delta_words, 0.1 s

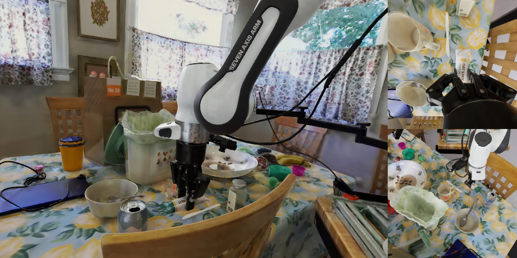R 5 316 535, -1 100 0, 60 0 -80, 35. Camera 408, 2 22 97, 100 -8 0

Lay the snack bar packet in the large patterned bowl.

R right 2 up 2 near 2 tipaway 0 close 35
